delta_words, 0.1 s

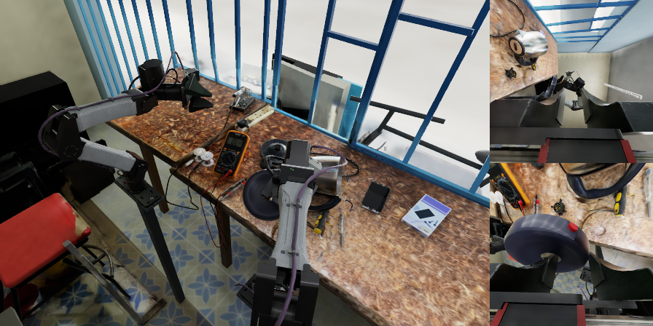R 103 672 528, 6 83 55, 82 28 -51, 64. L -112 510 813, 100 0 -6, 0 -100 -3, 34. Camera 853, 0 70 72, 100 0 0

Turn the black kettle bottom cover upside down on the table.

R right 10 down 35 near 42 tipnear 17 cw 13 tipleft 6 close 40 L down 20 near 2 tipnear 4 cw 1 tipleft 3 open 1
